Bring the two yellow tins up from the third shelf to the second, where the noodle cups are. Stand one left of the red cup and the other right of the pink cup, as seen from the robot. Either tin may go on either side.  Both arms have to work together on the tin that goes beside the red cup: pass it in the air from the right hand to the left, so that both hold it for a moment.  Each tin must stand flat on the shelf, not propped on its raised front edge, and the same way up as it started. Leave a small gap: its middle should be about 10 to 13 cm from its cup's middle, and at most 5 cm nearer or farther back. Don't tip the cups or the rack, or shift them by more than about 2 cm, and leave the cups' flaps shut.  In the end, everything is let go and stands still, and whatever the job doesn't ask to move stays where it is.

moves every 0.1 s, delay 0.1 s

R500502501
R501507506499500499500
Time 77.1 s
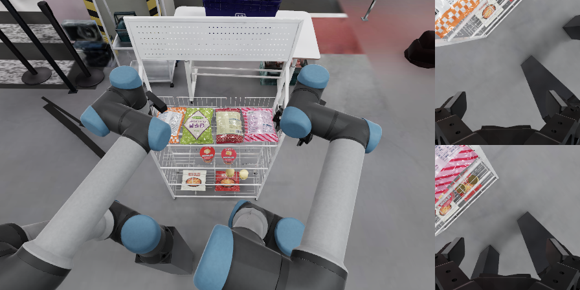C559 R564681367503600502572499431085 L435683367498600499573501431085

R501516512498500498500
R500528520497499496500
R499541528496499494500
R496555534495498492500
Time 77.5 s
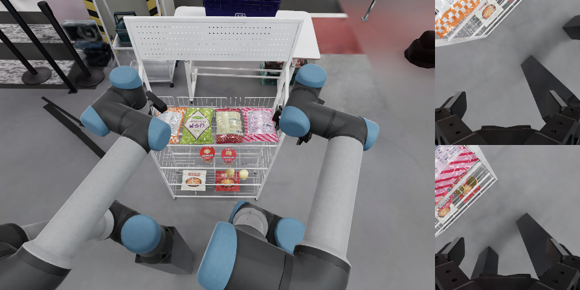C559 R564683370505600501572497431085 L435683367498600499573501431085

R491568539495498490500
R485581542495497488500
R478593542495497487500
R470603539496496485500
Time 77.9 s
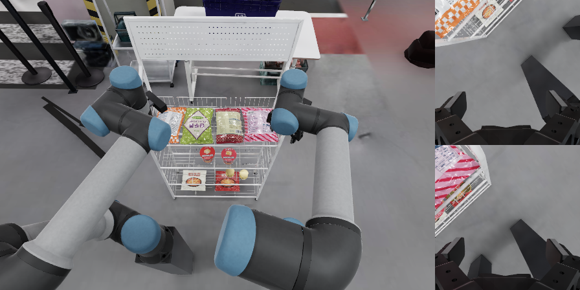C559 R563698380512599498573489432085 L435683367498600499573501431085

R462612532497496483500
R454619523498495481500
R462594513499496485500
R458596504501496485500
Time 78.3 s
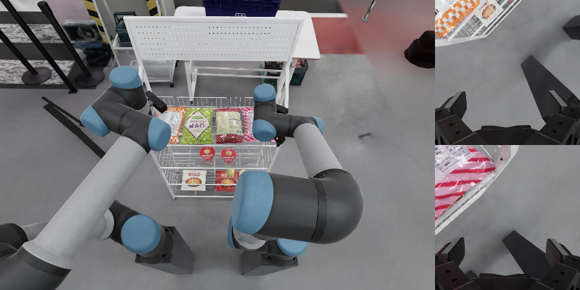C559 R554726390528596496572476435085 L435683367498600499573501431085

R455599493503495484500
R450607482505494482500
R447612470507493480500
R459587471506494484500
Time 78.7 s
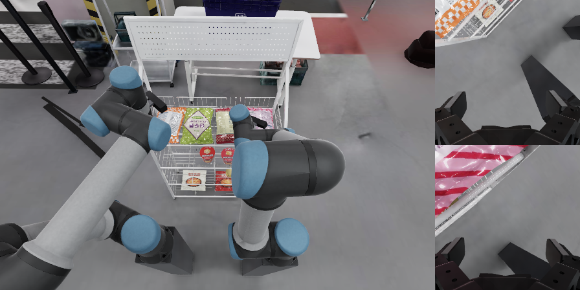C559 R544747389539592499571469437085 L435683367498600499573501431085

R461583461507494484500
R465579452509493485500
R468579442512492484500
R472576433514491484500
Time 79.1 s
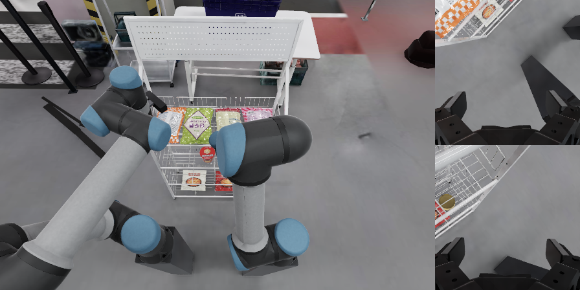C559 R534768382551586507570464439085 L435683367498600499573501431085

R479569427516490485500
R486558425517490486500
R494547426517489487500
R500536430517489489500
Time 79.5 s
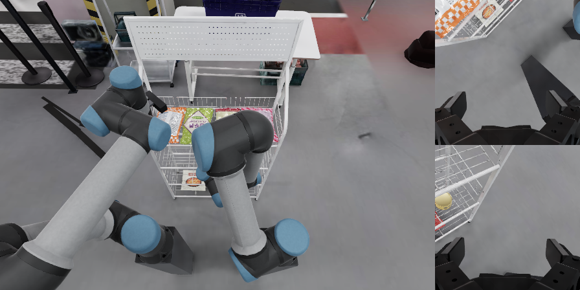C559 R528785366560577522570463439085 L435683367498600499573501431085

R506527435517490491500
R509518442516490492500
R511512450514491494500
R511507459512492495500
